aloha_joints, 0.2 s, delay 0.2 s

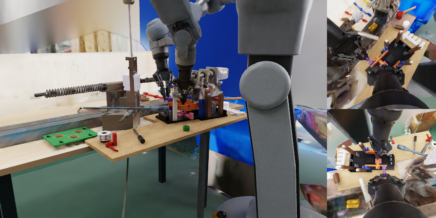R joints 21 64 -78 85 9 1 -65, 399 -30 83, -22 15 -96, 57 82 0, 14. L joints 140 73 -68 -117 -95 21 -22, 312 -12 67, 14 -29 -95, -98 -19 -9, 0. Camera -71 926 307, 44 -86 -25, -89 -45 0
[2.452, 1.270, -1.183, -2.038, -1.665, 0.367, -0.386, 0.00, 0.365, 1.117, -1.366, 1.484, 0.161, 0.017, -1.130, 0.13]

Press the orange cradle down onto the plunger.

[2.460, 1.271, -1.179, -2.030, -1.665, 0.369, -0.386, 0.00, 0.365, 1.120, -1.365, 1.493, 0.163, 0.004, -1.132, 0.09]
